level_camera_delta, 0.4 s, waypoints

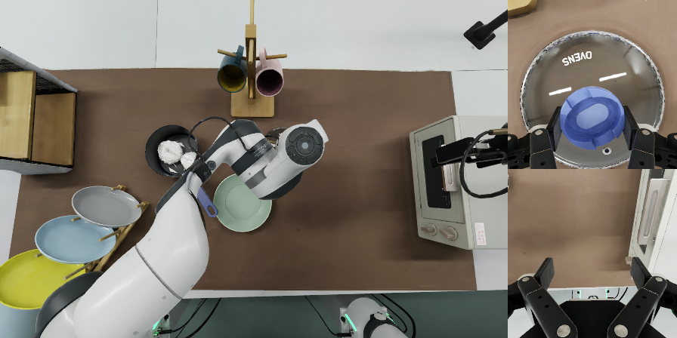R 409 427 63, 2 99 -13, 100 -2 -1, 88. L 104 697 151, 4 98 19, 97 0 -24, 60. Camera 749, 0 99 12, 100 0 0

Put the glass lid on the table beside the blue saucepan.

L500508499500500500460
